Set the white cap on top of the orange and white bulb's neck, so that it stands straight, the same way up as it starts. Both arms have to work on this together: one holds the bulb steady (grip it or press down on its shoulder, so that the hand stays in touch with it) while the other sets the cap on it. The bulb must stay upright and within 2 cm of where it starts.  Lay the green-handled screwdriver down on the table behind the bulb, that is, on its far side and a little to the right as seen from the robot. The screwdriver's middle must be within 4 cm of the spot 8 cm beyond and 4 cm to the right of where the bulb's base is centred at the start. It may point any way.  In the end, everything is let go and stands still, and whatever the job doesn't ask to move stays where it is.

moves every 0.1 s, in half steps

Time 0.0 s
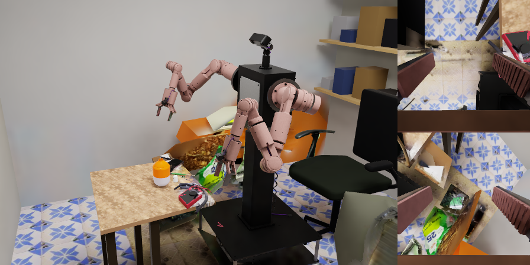C520 R443679793469594487418480553081e481652838 L522680584472595489465501594081e575655580

R501502481496496501500 L492504521499500502500
R503502463491492501500 L483502541498502506500
R508504437485488501500 L470506570497504508500e481502512
R509506416480484503500e513514498 L462510593498504510500e474500518
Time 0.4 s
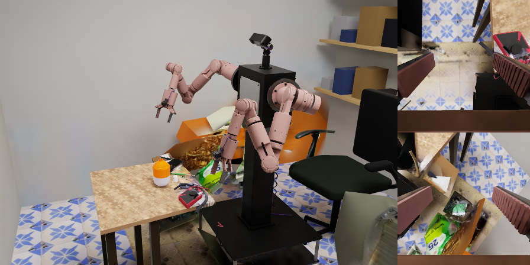C520 R443679782469592476415485550081e483654836 L518682596469594488465500594081e572656584

R509508405476482502500e518518498 L460514603496506511495
R511510406476482502500 L458514610496506511495
R512510402476482502500 L456512614498508512495
R512510402476482502500 L454510613498506512495e461500556
